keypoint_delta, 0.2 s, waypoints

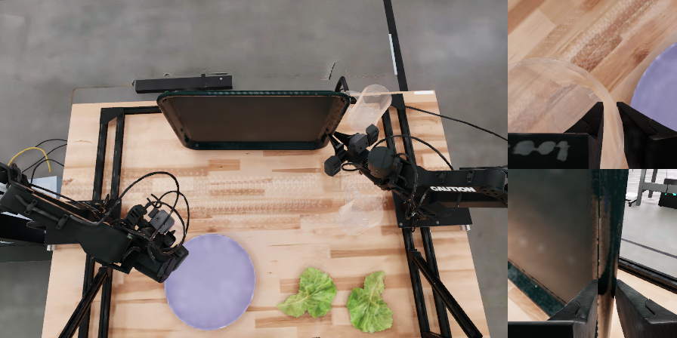R 213 873 375, -59 29 75, 78 -1 62, 12. L -232 877 106, 27 91 32, 74 2 -67, 9. Camera 1003, -1 95 30, 100 1 0

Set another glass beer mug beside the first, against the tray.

R500500500509500507491500493 L501491502493500507507501495
